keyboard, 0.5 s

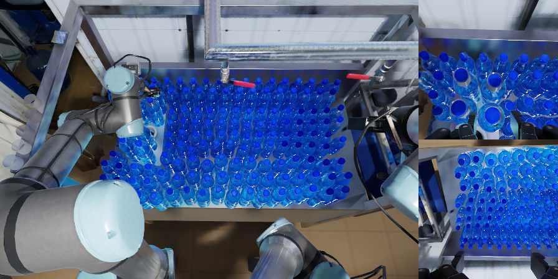R 385 546 283, 3 88 48, -100 2 4, 88. L -253 821 556, -1 90 44, 100 0 3, 48. Camera 1064, -1 91 41, 100 1 0

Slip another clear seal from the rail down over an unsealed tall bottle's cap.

L> a42 r120 s54 e1 x1
